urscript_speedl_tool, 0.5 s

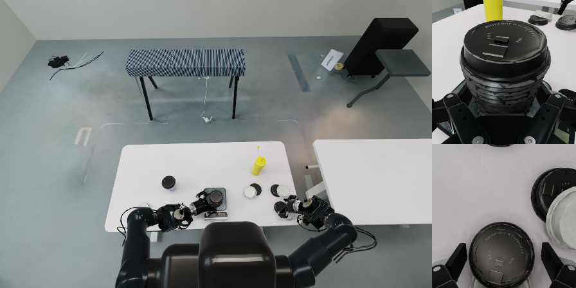R 410 1222 259, -27 94 22, 63 0 77, 86. L 8 1187 290, 78 43 46, 51 0 -86, 84. Camera 1252, 1 87 49, 100 -1 0

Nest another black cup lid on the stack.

speedl(in_tool([-0.003, 0.000, 0.008, 0.01, 0.00, 0.00]), a=5) # right
rq_move(43) # right
speedl(in_tool([0.000, 0.000, 0.000, 0.00, 0.00, 0.00]), a=5) # left
rq_move(29) # left
